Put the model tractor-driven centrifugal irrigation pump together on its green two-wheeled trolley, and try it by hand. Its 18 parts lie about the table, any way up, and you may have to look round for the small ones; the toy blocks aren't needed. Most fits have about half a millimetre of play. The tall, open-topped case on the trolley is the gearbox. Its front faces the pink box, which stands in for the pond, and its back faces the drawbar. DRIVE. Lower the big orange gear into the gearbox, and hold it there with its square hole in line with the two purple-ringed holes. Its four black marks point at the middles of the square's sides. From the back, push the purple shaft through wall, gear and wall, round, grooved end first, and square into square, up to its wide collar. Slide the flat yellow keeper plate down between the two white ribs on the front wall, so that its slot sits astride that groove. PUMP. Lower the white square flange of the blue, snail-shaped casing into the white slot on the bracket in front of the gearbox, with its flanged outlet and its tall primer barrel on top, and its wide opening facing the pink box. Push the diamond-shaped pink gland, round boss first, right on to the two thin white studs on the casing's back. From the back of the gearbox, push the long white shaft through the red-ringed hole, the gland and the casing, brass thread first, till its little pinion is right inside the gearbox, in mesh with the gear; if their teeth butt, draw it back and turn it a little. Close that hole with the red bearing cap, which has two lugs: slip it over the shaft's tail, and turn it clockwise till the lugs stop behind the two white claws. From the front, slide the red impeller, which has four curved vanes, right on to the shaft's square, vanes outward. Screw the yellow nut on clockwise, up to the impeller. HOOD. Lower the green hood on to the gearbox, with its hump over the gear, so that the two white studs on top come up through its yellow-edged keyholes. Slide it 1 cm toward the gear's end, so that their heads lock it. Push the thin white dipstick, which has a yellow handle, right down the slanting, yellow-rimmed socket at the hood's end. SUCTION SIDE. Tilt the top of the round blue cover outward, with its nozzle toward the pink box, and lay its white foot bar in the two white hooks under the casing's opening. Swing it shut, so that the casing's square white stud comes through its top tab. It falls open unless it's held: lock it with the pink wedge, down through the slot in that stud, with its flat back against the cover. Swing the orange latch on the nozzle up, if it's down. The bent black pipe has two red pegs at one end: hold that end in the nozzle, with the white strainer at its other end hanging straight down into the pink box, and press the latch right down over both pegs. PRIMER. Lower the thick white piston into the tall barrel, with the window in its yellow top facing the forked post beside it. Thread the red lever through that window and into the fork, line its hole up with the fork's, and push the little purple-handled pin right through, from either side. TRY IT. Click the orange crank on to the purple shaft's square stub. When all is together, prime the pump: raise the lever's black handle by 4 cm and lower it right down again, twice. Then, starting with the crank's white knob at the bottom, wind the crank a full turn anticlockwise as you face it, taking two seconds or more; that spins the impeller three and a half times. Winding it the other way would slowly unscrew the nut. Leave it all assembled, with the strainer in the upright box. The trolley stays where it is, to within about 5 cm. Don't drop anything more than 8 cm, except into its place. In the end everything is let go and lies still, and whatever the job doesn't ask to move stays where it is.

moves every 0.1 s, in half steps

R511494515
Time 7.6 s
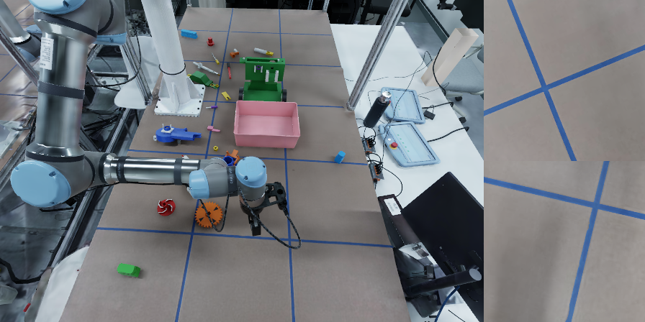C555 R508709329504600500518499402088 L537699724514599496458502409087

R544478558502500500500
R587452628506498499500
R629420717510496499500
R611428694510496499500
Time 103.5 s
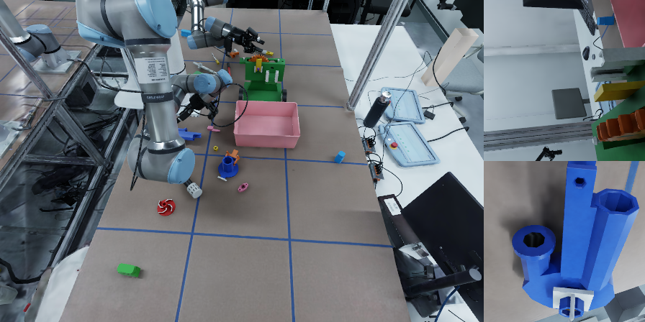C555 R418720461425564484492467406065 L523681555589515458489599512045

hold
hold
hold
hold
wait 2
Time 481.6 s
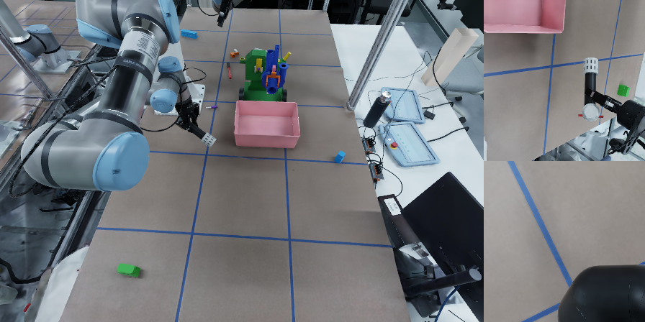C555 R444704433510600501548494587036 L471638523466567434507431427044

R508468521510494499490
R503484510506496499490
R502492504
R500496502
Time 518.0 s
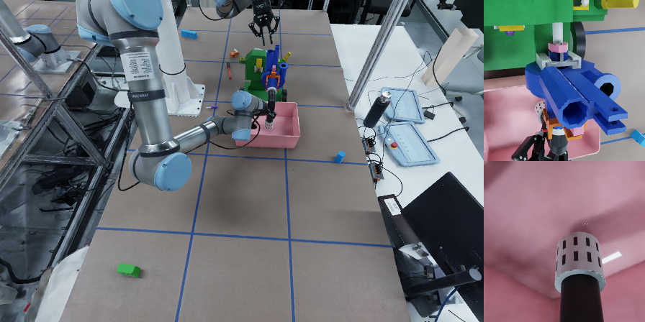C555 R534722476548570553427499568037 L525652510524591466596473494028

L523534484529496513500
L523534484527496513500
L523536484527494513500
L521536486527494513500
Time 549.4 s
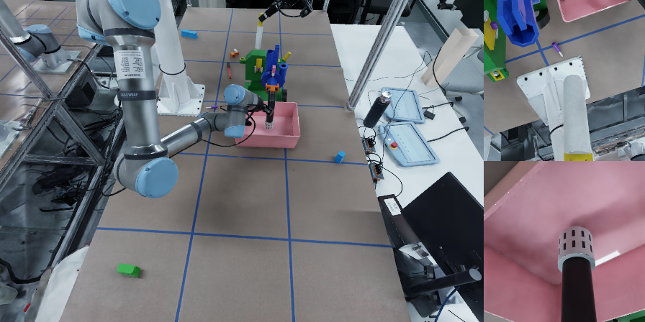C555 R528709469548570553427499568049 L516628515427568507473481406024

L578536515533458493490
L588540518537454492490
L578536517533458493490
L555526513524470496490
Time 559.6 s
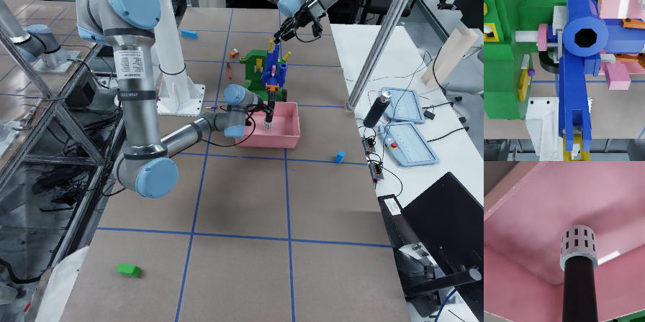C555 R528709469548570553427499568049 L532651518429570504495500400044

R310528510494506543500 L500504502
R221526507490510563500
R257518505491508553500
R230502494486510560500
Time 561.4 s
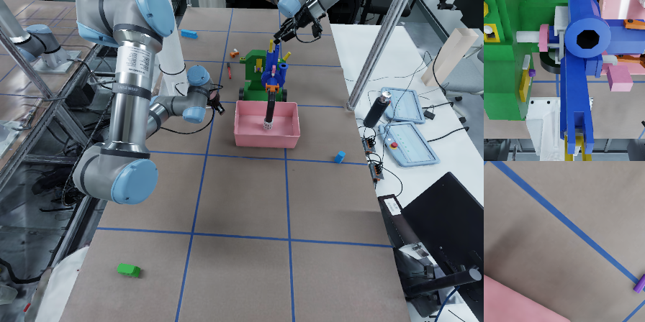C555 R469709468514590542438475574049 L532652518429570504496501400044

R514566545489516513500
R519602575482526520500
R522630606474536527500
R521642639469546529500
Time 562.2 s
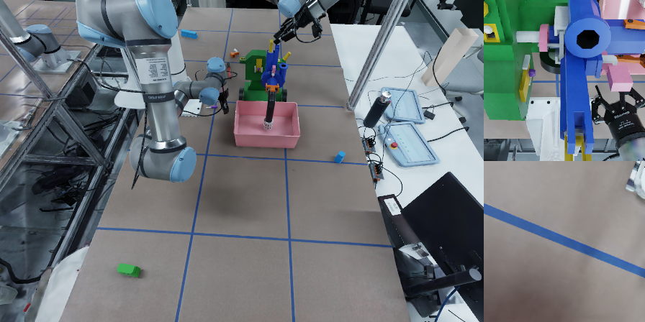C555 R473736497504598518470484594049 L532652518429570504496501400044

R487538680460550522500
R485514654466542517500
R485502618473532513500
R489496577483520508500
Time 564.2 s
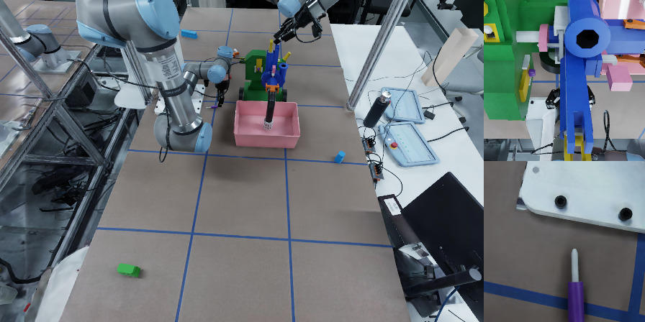C555 R462748518483598497485501599049 L532651518429570504496501400044

R467534489500492516500
R485518493499496508500
R493508495
R496506496
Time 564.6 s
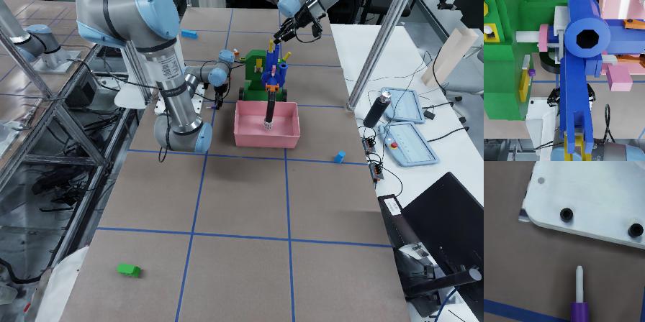C555 R460751517477597496483500599049 L532651518429570504496501400044

hold
hold
hold
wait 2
R502498500500500500460
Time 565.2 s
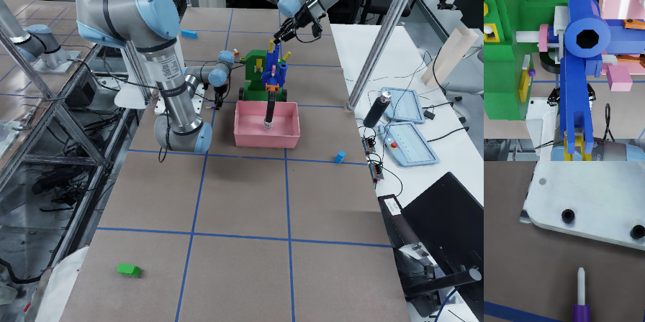C555 R459752517477597496483500598049 L532651518429570504496501400044

R502498500500500500460
R502498500500500500460
hold
R502498502500500500462
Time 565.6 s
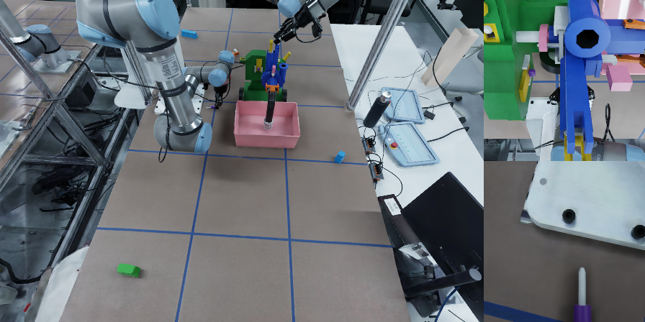C555 R459752517477597495483501598019 L532651518429570504496501400044

R502498502502500500476
R502498502502500500487
R500498502502500500487
R500486502500500500487
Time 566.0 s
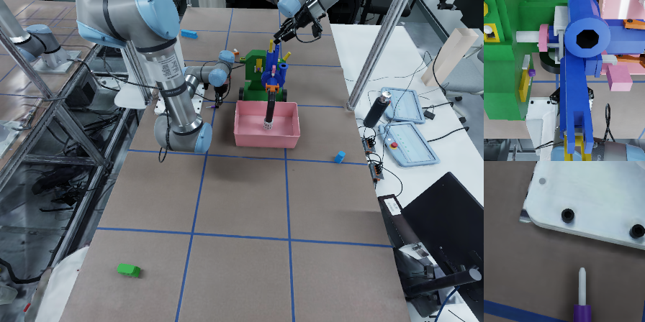C555 R459752517477597496483500598013 L532651518429570504496501400044

R500476500
R500466498
R500458500
R500454500
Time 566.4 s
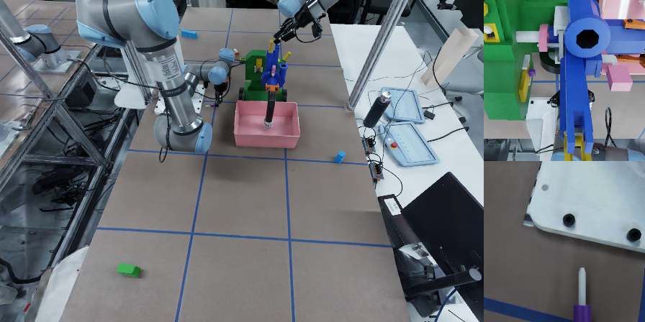C555 R459749517477597496483500598013 L532651518429570504496501400044

R500464502
R500474502
R500484502
R500492502
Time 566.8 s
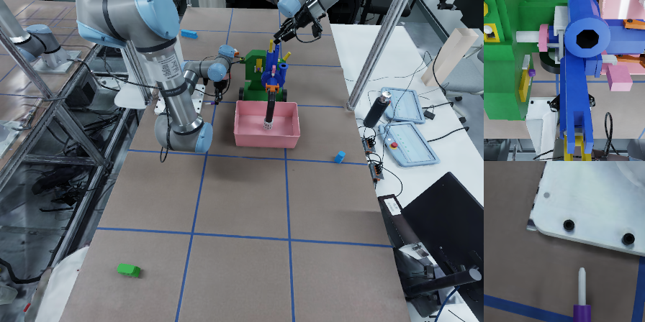C555 R460745517477597496483500598013 L532651518429570504496501400044

R498496500
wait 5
L502500502500502498500
L507498507500502496500
L516496517499504492500
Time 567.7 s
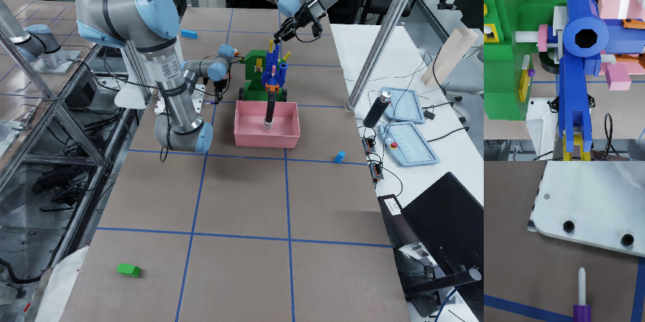C555 R459744517477597495483501598013 L532651518429571504495500400044

L525494530499504486500
L534490545498506480500
L542484558498506474500
L545480570497508468500
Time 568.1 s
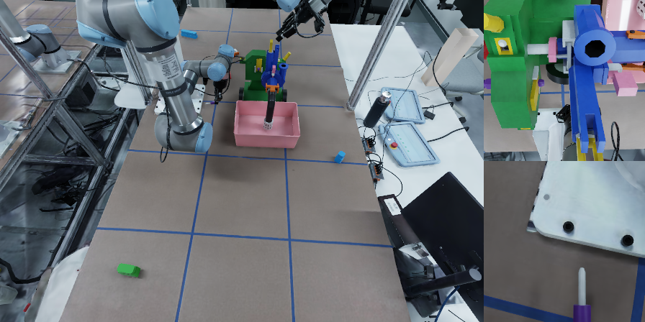C555 R459744517477597495483500598013 L536650522435576505492500400044

L546474584498508462500
L543470594498508458500
L540464607498506454500
L533458615495506452500
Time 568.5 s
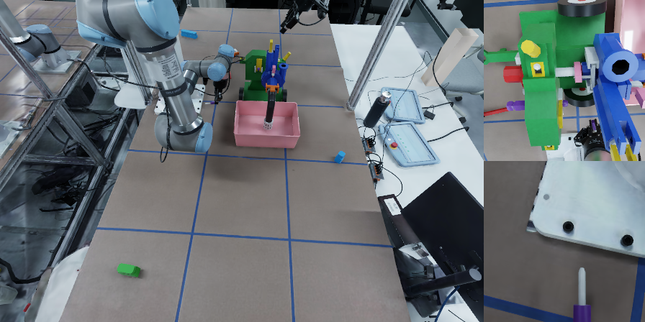C555 R459744517477597496483500598013 L541646533449586506489500401044

L526454622495504450500
L518450625493504448500
L508448628493502448500
L500446625493502448500
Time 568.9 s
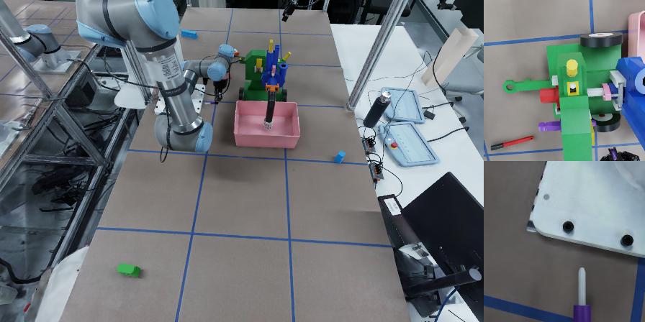C555 R459744517477597496483500598013 L544640547468595504487500401044

L492446621491500451500
L485448614492500455500
L480450604492498459500
L479456590493498465500
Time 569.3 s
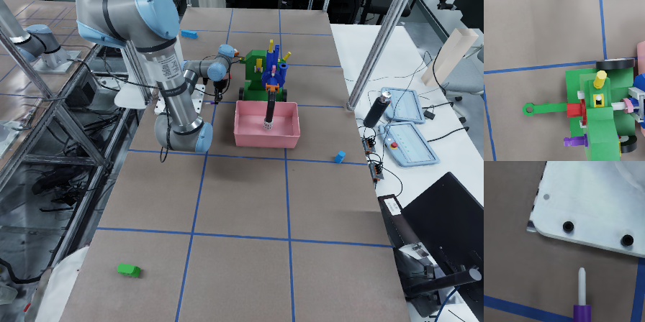C555 R459744517477597496483500598013 L542633560487599501486499401044

L479464574493498473500
L483474556496498480500
L490484537497498488500
L494492523499498492500
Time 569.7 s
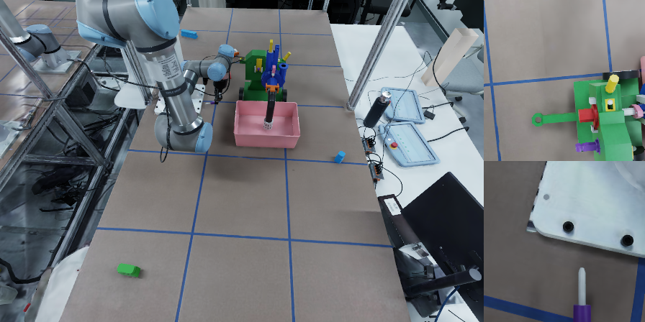C555 R459744517477597496483500598013 L540630567497600499487498401044

L499496514
L501500508
L503500506
L502502504
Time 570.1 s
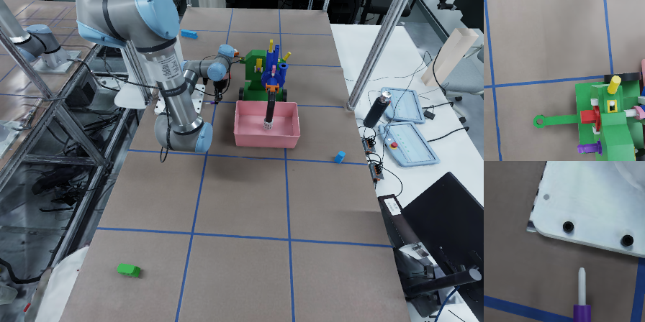C555 R459744517477597496483500598013 L539629568498600499487498401044

L502502504
hold
hold
L500508502500502500500
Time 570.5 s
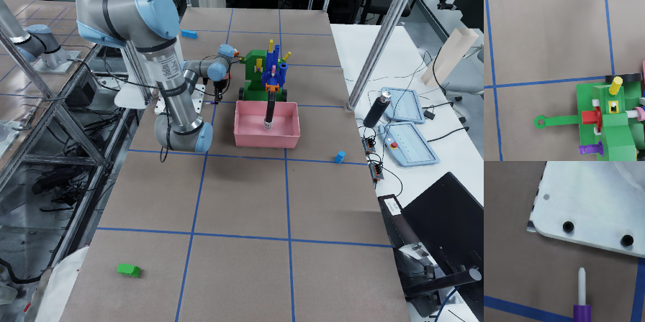C555 R459744517477597496483500598013 L540629569498600499487499401044

L502528504500508500500
L503562510502516500500
L504602518504526500500
L501646526504536500500
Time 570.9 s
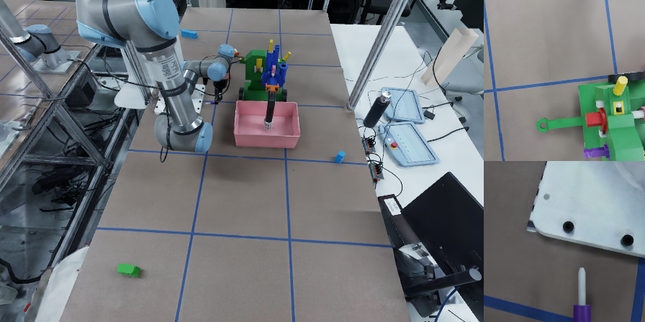C555 R459744517477597496483500598013 L541636570499600500482499402044

L493688537506546497500
L482722546506556497500
L467752555506564495500
L468700545504552496500
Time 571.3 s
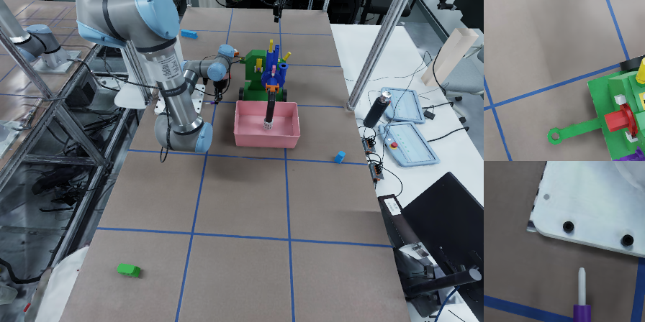C555 R459744517477597496483500598013 L540661576500600502462502408044

L451712553504558496500
L432722561504562496500
L407744575503572494500
L420694562502558496500
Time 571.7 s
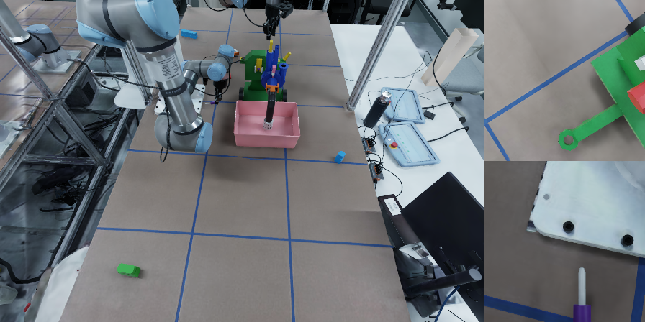C555 R459744517477597495483500598013 L533687583503600504440505420044

L398696572502564496500
L379692584499566494500
L355694598497574494500
L379650580497560494500
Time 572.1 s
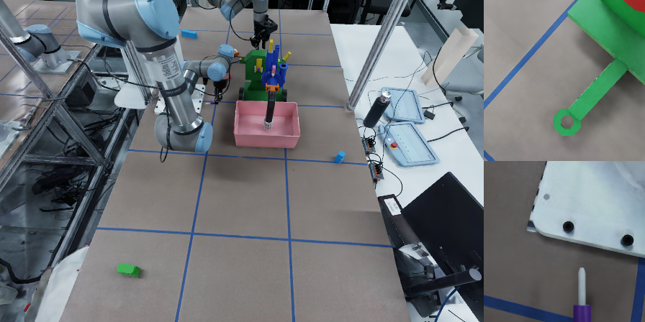C555 R459744517477597495483500598013 L520711593506600502421507439044

L366638587497562494500
L356622592495564492500
L341612604493568493500
L332594611493572493500
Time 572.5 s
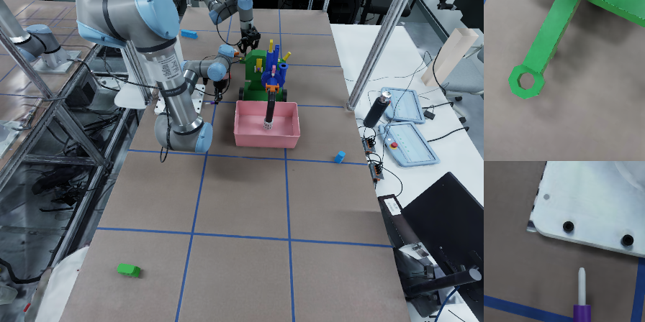C555 R459744517477597495483500598013 L503727605510600499408508462044

L334572610491570493500
L343548605491566493500
L359526596491560493500
L376510584491552493500
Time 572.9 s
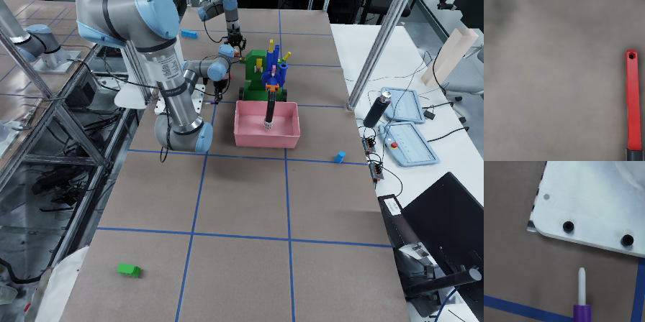C555 R459744517477597495483500598013 L484734618512599492401511488044

L396498570491544495500
L419492556493534495500
L442490540496526496500
L462492524496516498500
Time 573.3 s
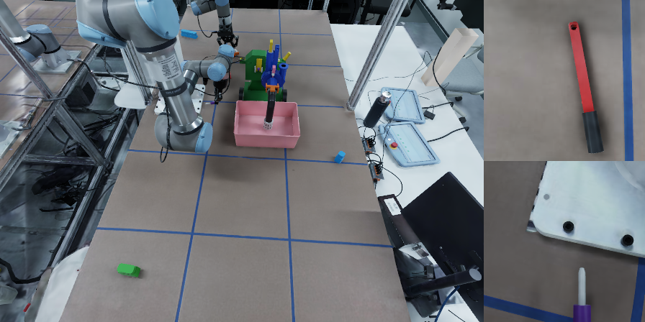C555 R459744517477597495483500598013 L474734626512598488401513503044

L477496512498510500500
L486498505
L492500501
L496500498
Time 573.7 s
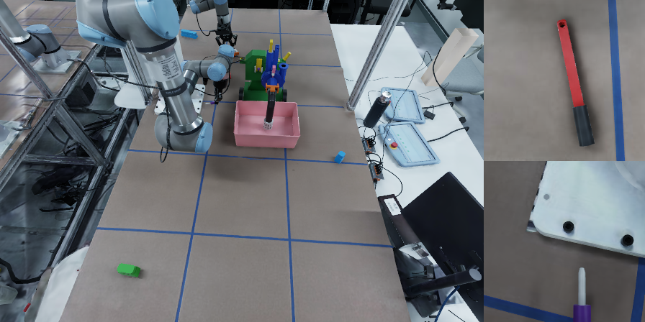C555 R459744517477597495483500598013 L472733627512598487401513506044

L496500498
L496500498
hold
hold
hold
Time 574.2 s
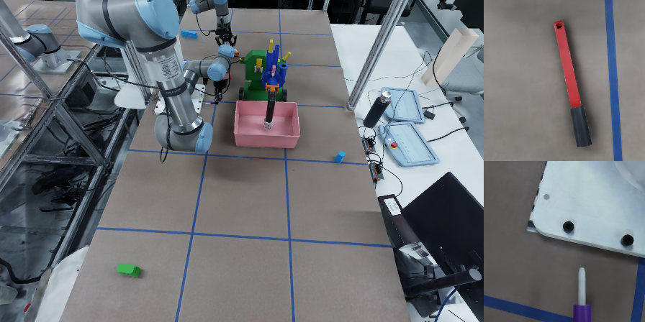C555 R459744517477597495483500598013 L472733627512598487401513507044

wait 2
L503524490498494498500
L503576468489480495500
L501624448481466494500
L496636440479462494500
L495608450482468496500
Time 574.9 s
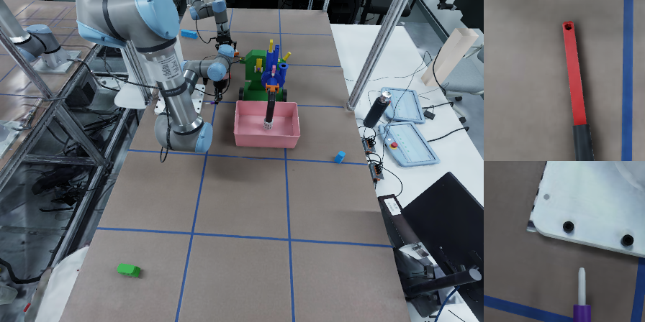C555 R459744517477597495483500598013 L472744622515597483401515495044

L495572466488478497500
L498540480492488499500
L499520490496494498500
L501510494
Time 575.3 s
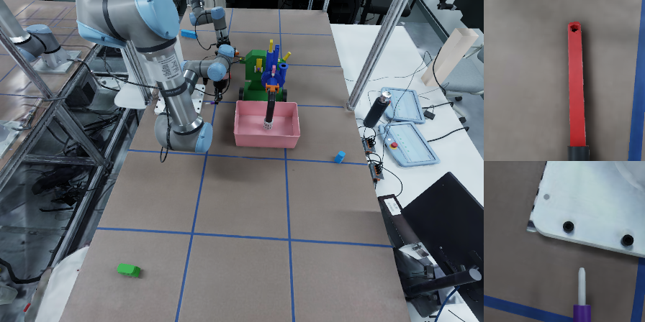C555 R459744517477597495483500598013 L471751619517596480402515488044

L502504496
hold
hold
hold
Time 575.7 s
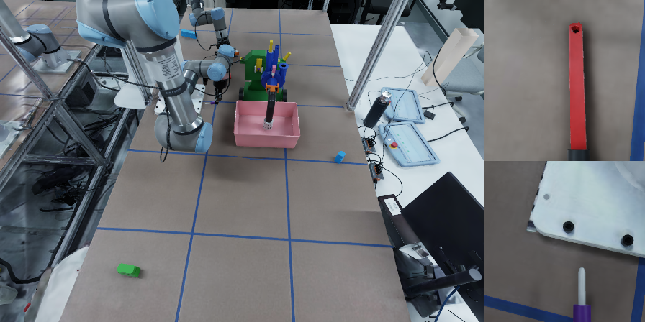C555 R459744517477597495483500598013 L471752619518596479402516487044

hold
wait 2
L500500502500500500460
L500498500500500500460
L500498500500500500460
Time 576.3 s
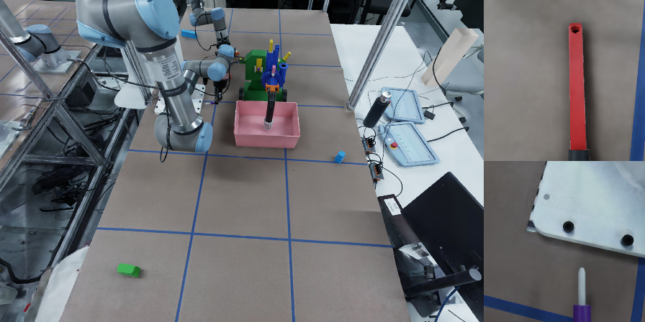C555 R459744517477597495483500598013 L471752618518596479402516487041

hold
L500500502500500500462
L500500502500500500476
L500500502500500500482
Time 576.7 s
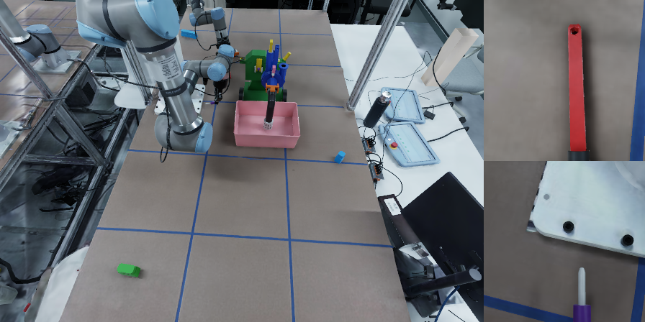C555 R459744517477597496483500598013 L471751618518596479402515487017

L500502502500500500482
L500490500500500500482
L500478500
L500466500
L500458500
L500454500
